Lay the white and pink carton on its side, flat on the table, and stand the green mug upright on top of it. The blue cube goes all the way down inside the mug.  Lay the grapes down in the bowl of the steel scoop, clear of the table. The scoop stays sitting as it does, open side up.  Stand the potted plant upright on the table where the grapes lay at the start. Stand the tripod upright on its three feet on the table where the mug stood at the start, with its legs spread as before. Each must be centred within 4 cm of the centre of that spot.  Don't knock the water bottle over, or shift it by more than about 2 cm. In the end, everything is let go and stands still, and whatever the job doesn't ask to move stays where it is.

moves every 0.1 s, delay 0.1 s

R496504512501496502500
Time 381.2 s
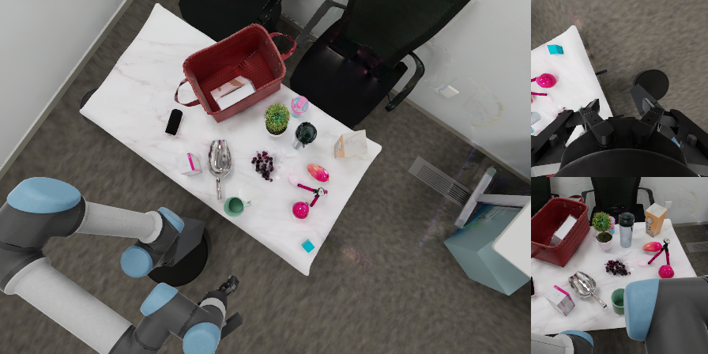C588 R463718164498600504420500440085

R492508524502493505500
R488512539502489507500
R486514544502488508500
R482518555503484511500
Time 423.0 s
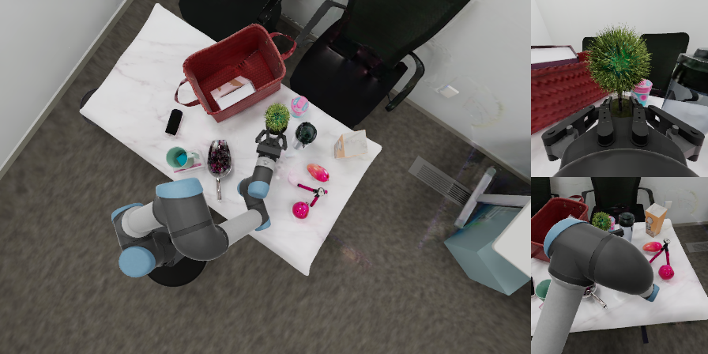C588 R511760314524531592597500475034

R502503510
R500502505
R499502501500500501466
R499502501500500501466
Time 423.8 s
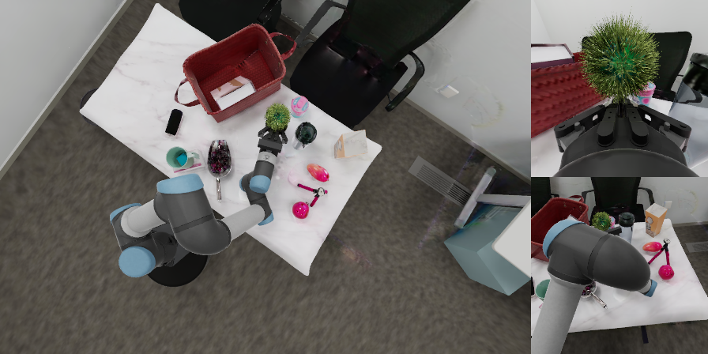C588 R512761318524531592597500475007

R500500500500500500493
hold
hold
hold
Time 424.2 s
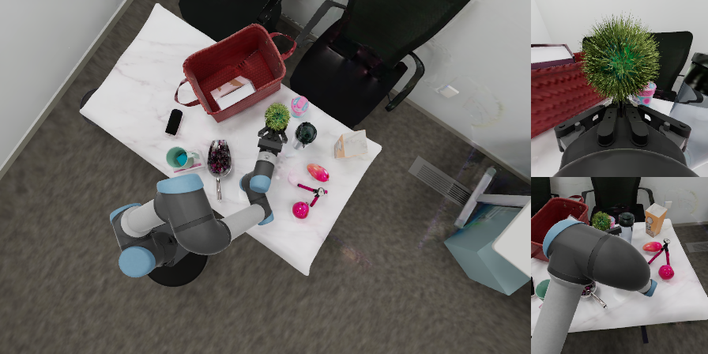C588 R512761318523531592597500475007

hold
R500492500
R500483500
R495479483500494500493
R490480466500489500493
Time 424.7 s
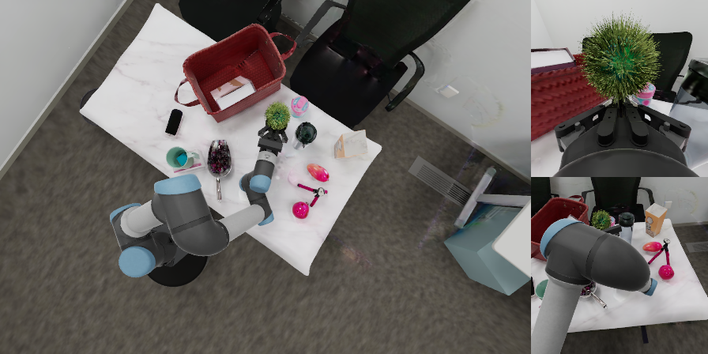C588 R512758318523531592597501476006

R483487445500482499494
R482493441500480499494
R487496456501485498494
R491496465501488498494
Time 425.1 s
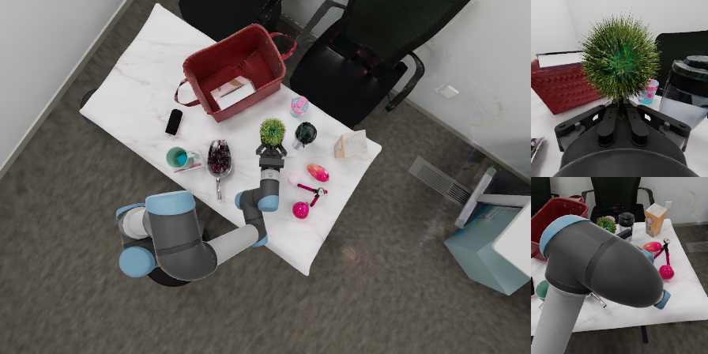C588 R506756300503532595600501497006

R492496474501491499494
R492497468500489499494
R491496471501490499494
R491496466501489498494
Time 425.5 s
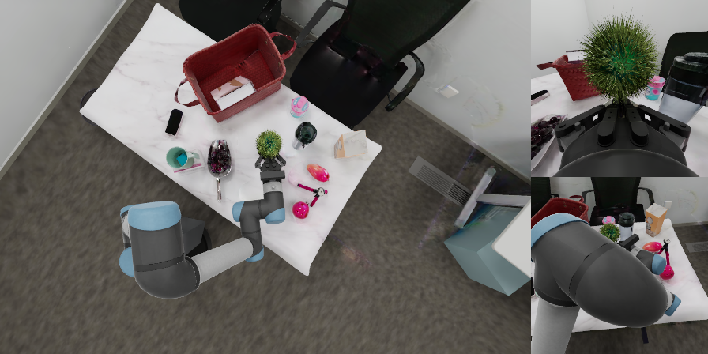C588 R503756289490531594599502510006

R494494477501493498494
R494495473500491498494
R495497477500492498494
R494496474501492498494
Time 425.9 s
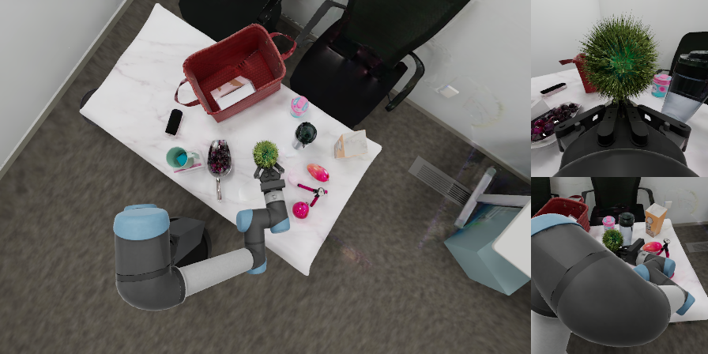C588 R499756279479531593598502522006

R499497488500497498494
R501496494
R503496500
R501496499
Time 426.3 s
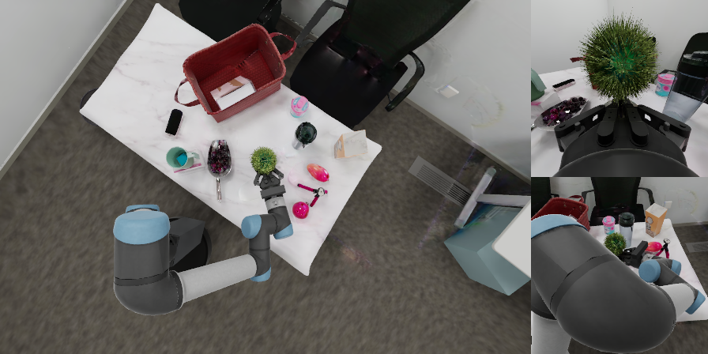C588 R498756275475531592596501527006

R501496500
R501496500
R501498500
hold
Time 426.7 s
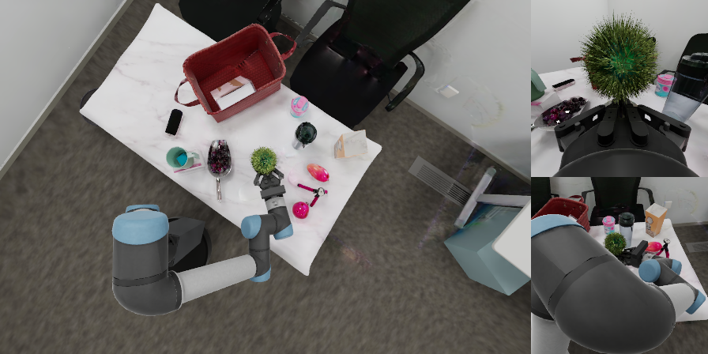C588 R498756275475531592596500526006

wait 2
R501506500
R501512500
R500515500
R499514500
